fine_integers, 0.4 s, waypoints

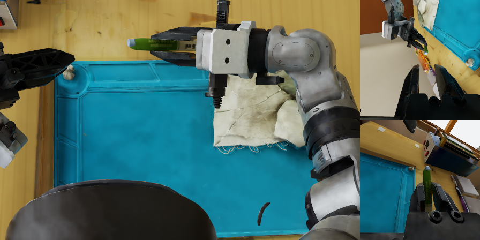R 304 -45 82, 17 92 -35, 92 -2 39, 13. L 260 66 129, 34 -86 -39, -3 41 -91, 23. Camera 2 0 853, 26 -8 -96, -1 -100 8
30357,-4456,8158,-13642,-17523,-13719,1341,26030,6587,12893,-3046,23969,-15505,2333

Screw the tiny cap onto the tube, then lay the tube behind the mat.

32018,-3620,7022,-16140,-16622,-12680,0,25710,10760,14473,-3175,23937,-15680,2396
